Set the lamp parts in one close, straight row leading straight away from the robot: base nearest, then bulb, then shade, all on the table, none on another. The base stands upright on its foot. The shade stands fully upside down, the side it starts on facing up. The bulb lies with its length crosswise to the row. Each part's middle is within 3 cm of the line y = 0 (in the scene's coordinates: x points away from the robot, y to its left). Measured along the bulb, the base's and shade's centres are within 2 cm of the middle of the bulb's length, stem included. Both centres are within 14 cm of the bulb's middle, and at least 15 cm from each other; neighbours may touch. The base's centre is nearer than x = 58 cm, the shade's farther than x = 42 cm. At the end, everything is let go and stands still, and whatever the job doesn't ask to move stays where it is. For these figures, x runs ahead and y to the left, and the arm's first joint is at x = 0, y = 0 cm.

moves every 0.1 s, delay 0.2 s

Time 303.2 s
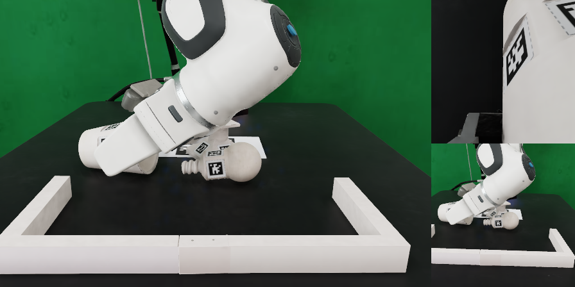C518 R467548386431566530538498592010e487416438

R516473490496501483491
R515472490496500483491
R517475489496500482491
R518479488496500481491
R520487486496500481491
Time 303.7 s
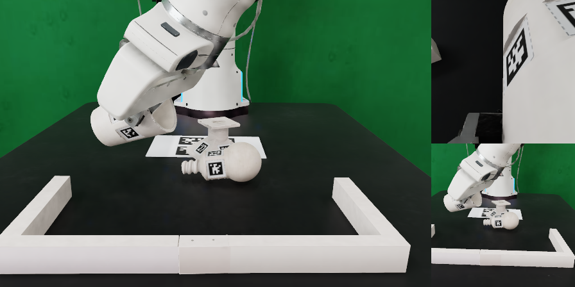C518 R475532380454586523537494593010e486405450

R521490485495500481491
R522493484495500481491
R520493484495500481491
R520494484496500481491
R521495483496500481491
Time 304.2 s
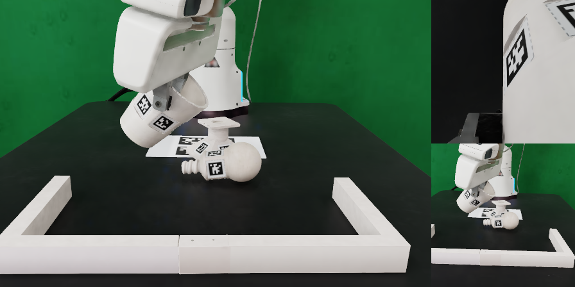C518 R486527372486598515534491593010e483402455

R520499483495500480491
R519501483495500480491
R516508486495500481491
R516513486495500481491
R514517487495500481491
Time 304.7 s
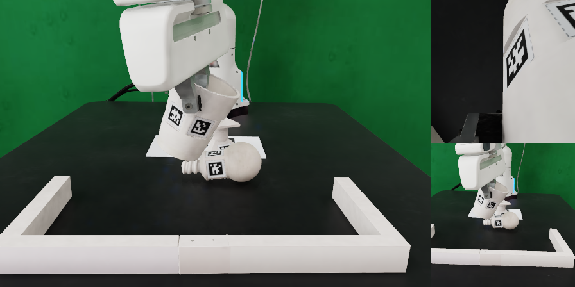C518 R496528364520598506531488594010e477405453

R511516488496500483491
R508511491497500488491
R507508494497500492491
R507507495497500493491
R505508495498500494491
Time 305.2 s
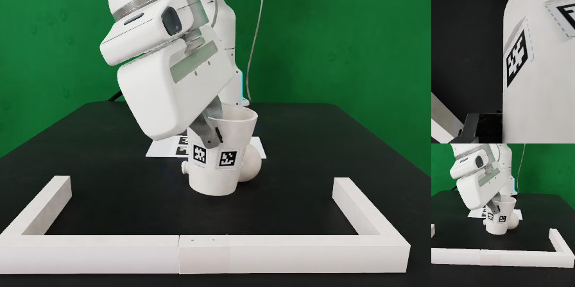C518 R501535359544590500527487595010e466414448

R503507495499500495491
R502504496499500496491
R503504497499500497491
R501506498
R501506498499501498491
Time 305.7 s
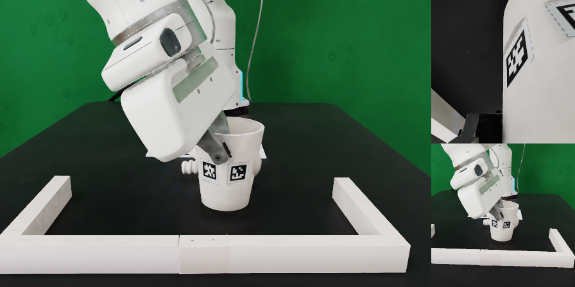C518 R503540358551586498526487596010e461419445

R500504498499500499521
R500501499500500499521
R500501499500500499515
hold
hold
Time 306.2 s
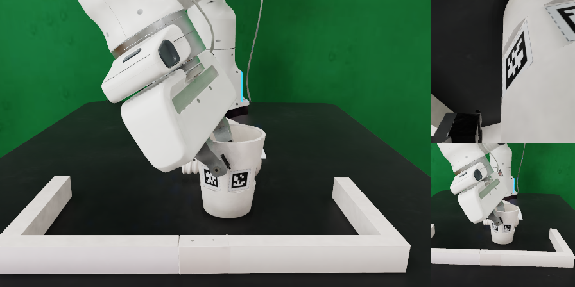C518 R503541357552586497526487596030e460419445

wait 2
R494483500
R489468501
R488459502
R494464503
R500471502500500500540
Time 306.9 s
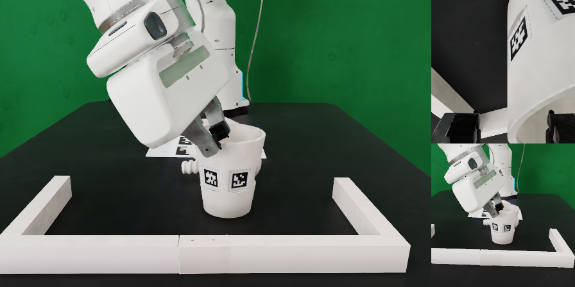C518 R499530357552585497526487596030e461415449

R500471502500500500540
R500482502501500501534
R500495502501500500515
R501503501500500500505
R499502500
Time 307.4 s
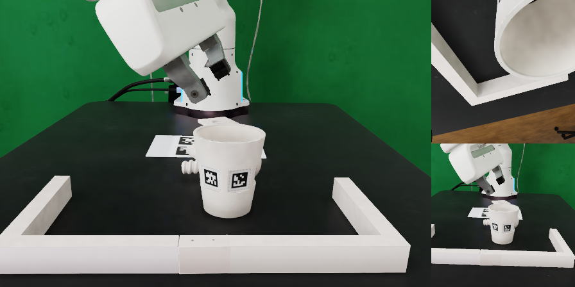C518 R500519357552585498526487596079e465408456

hold
hold
hold
hold
hold
hold
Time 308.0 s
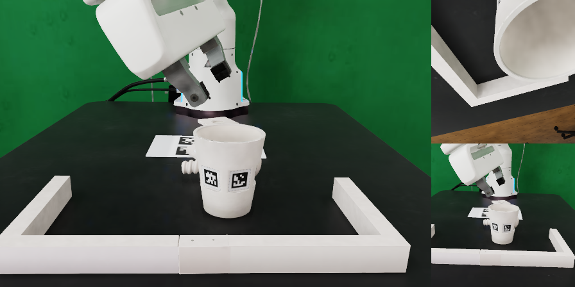C518 R499520357552585497526487596079e465408455

hold
hold
hold
hold
hold
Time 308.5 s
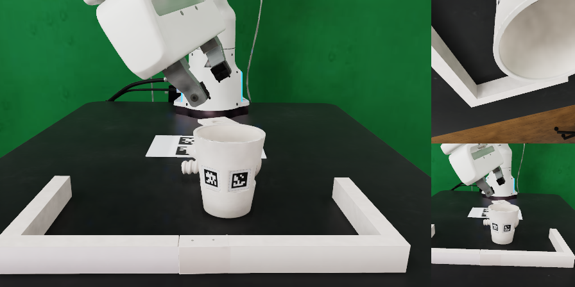C518 R499520357552585497526487596079e465408455

hold
hold
hold
hold
hold
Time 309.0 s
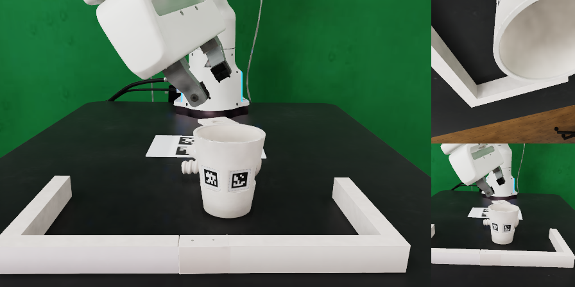C518 R499520357552586497526487596079e465408455

done
